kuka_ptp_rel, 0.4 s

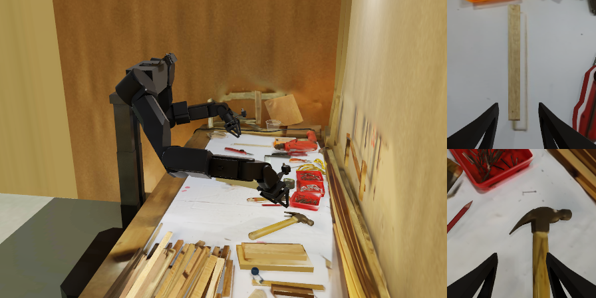R joints -43 34 17 -48 -22 51 50, 586 -379 73, 46 22 -86, 65 -74 16, 57. L joints -7 -36 18 97 40 -16 -67, 360 446 62, 54 -6 -84, -10 -100 1, 45. Camera 539 -1823 807, -11 93 -34, 99 12 0

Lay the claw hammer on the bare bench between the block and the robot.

R: PTP_REL {A1 -4.27, A2 -0.11, A3 2.92, A4 6.78, A5 4.11, A6 2.45, A7 -5.38}
R: GRIP(57.8)
L: PTP_REL {A1 -0.07, A2 -0.14, A3 -0.07, A4 0.01, A5 0.08, A6 0.09, A7 0.10}
L: GRIP(45.1)
